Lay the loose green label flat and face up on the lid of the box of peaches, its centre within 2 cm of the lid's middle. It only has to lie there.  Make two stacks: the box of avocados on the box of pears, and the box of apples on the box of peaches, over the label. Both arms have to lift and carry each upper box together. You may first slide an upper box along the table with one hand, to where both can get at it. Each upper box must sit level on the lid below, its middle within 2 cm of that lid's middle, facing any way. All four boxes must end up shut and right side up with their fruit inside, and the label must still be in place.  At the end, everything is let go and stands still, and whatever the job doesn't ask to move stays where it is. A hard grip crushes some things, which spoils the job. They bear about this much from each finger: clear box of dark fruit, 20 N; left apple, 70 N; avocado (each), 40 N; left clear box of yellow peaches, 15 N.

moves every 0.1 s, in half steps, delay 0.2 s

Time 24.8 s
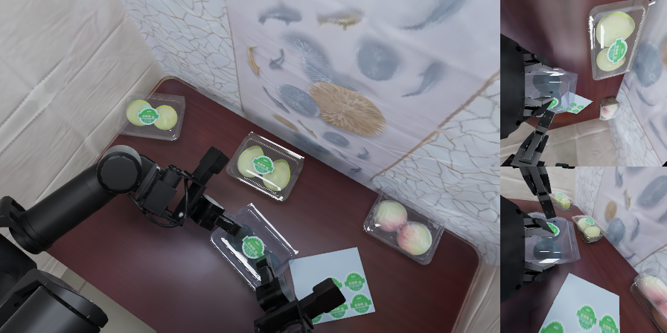C571 R508720270489572569554562443056e583659206 L490718291566572481554436446056e390666263

R516424611507478500500 L504442582500478500500
R523436620507480500500 L510450593500480497500
R532454622504484499500 L507468605503480500500
R534470622503488498500e497444542 L512480609501482502500
R532482622503490498500e483452550 L514490612501486502500
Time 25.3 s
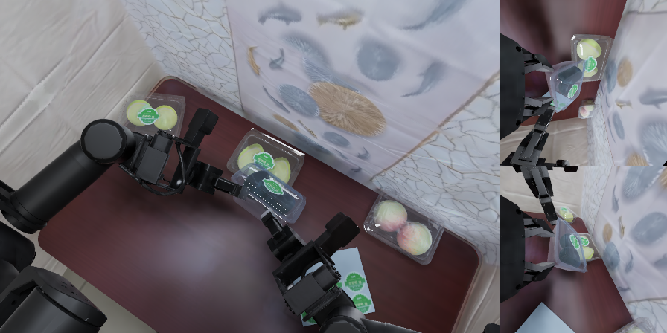C571 R512706296474570566563564456056e590642213 L491705311570571493563435457056e392662271

R531490614503490498500 L515496606503488500500
R532494609502492499500 L516498601503488500500
R523512578 L513512570501490502500
R516526548502498499500 L508524547501494502500
R506534515 L504528519
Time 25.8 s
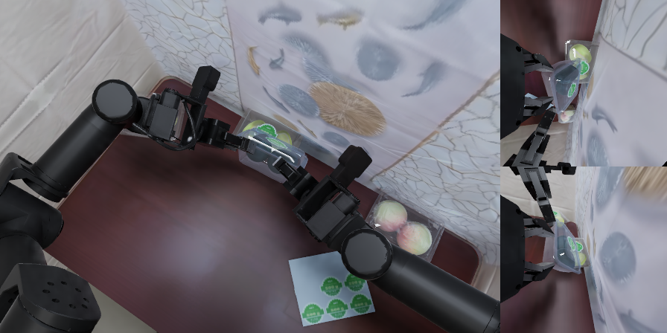C571 R518703323469569566567565463055e586634223 L495704335570572501567436463055e401661281

R504530499 L499528506
R503534490 L496534498
R502540489494500499500 L495538496
R502538486492500499506 L495536494498498507507
R501536484492500499500 L494534492498498507500
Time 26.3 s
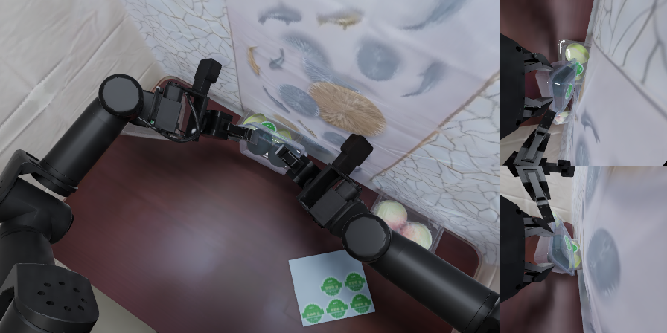C571 R518706327468567567567566466058e583635226 L496706339572570502565434463058e404662283

R500534483492500499500 L493534490498500507500
R501534482492500499500 L493534490498500507500
R501534482492500499500 L493534490498500507500
R501534482492500499500 L493534490497500510500
R501534482492500499500 L493534490497500510500
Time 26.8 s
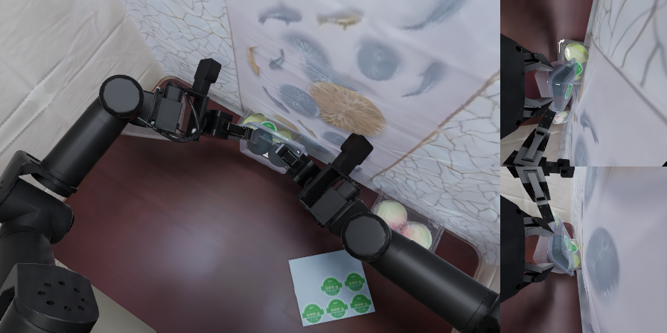C571 R518706328468567568567566466059e583635226 L496706339572569502565433463059e404662283

R501534482492500499500 L493532490499500508500
R500534480492500499500 L492534489498500507500
R500534480492500499500 L492534489498500507500
R500534480492500499500 L492534489496500508500
R500534480492500499500 L492534489497500510500
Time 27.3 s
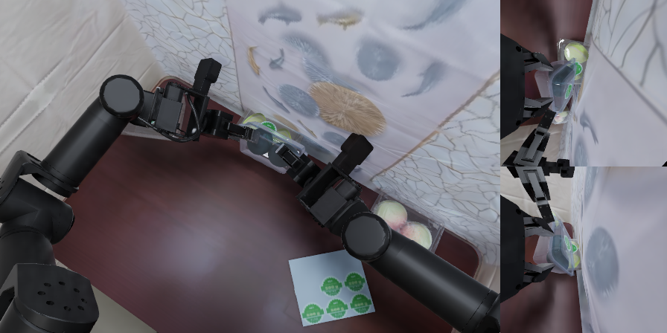C571 R518706328468566568567566466059e583635226 L496706339572569502565433463059e404662283

R500534480492500499500 L492532489497500510500
R500534480492500499500 L492532489499500508500
R500534480492500499500 L492534489499500508500
R500534480492500499500 L492534489498500507500
R500534480492500499500 L492532489498500507500
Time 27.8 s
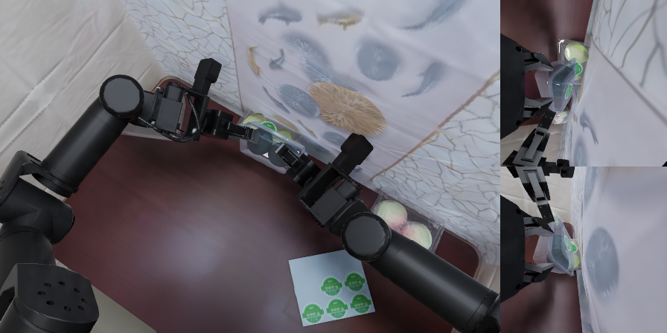C571 R518706328468566568567566466059e583635226 L496706339572569503565434463059e404662283

R500534480492500499500 L492532489496500508500
R500534480492500499500 L492532489497500510500
R500534480492500499500 L492532489499502508500
R500534480492500499500 L492532489499502508500
R500534480492500499500 L492532489497500510500
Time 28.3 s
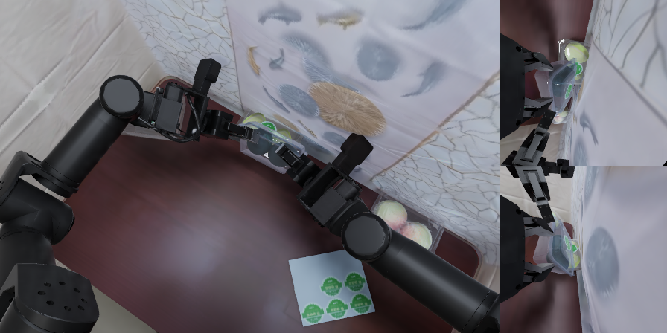C571 R518706328468566568567566466059e583635226 L496706339572569502565433463060e404662283

R500534480492500499500 L492532489497500510500
R500534480492500499500 L492532489498500507500
R500534480492500499500 L492532489498502507500
R501530484492500499500 L493528490498500507500
R502524486494500499500 L494524492498500507500
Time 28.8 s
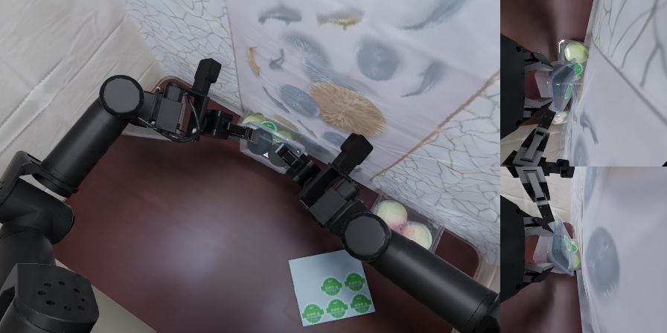C571 R518706328468566568567566466059e583635226 L496706339572569502565433463060e404662283

R502520489 L495520494
R500516490 L496516495498500504500
R500518490 L496516495
R500518490 L495518494
R502518489 L495518494
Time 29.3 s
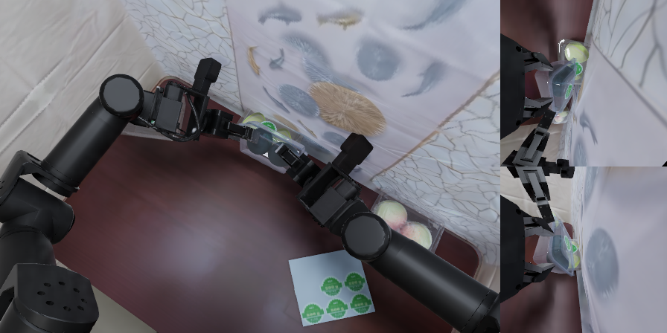C571 R518705328468567568567566466059e582635226 L496706339572569502565433464060e405662283

R502520489 L495518494
R502520489 L495518494
R502520489 L495518494
R502520489 L495518494
R502520489 L495518494
R502520489 L495518494
R502520489 L495518494
R502520489 L495518494
R502520489 L495518494
R502520489 L495518494
R500514493497500500508 L496512495500500503507
R500508497 L499506498
R500502500500500500514 L500502500500500500514
R500498503 L500498500
R503500498501500502496 L496498505499500498496
R509502496501498504490 L491498512500500497490
R509506498503496508500 L494502512501500492500
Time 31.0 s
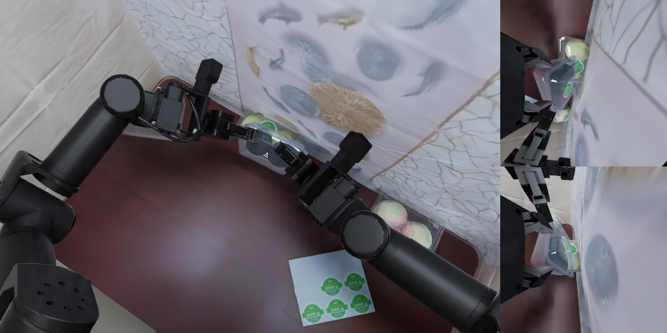C571 R518704329468566568567567467069e582635226 L497705338573568501563432463069e405662283

R504508502506494511500 L500504510499502488500
R502514503507492512507 L504508509499502488507
R504516505505492514507 L509510508499504488507
R502518503504494512509 L510512507499504488509
R504518505504496512505 L507510510499502488505
